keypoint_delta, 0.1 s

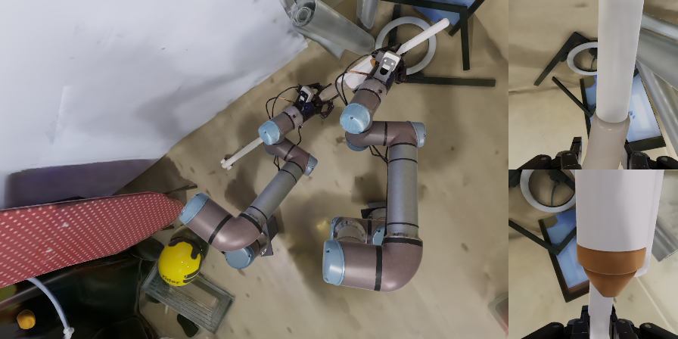R 126 1095 269, 43 53 73, -64 -39 66, 20. L -84 1232 174, 67 52 53, -55 -13 83, 43. Camera 1745, -30 95 -10, 95 30 0

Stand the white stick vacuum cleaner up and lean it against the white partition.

R487488502489488515514504488 L492491500520504470477493536
